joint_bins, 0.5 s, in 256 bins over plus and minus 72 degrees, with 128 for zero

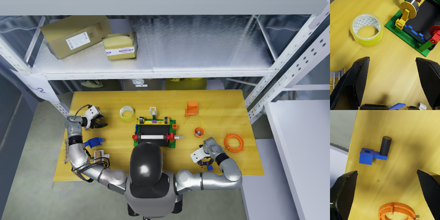R joints -100 -112 107 -28 3 -4 71, 152 -280 112, -13 -7 -99, 91 39 -15, 67. L joints -88 86 -73 42 -57 17 -82, 328 275 198, 37 -64 -67, -82 -57 10, 55. Camera -82 -38 1116, 46 -2 -89, 0 -100 2

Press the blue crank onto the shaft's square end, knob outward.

136 131 138 140 131 128 115 215 128 128 128 128 128 128 128 169
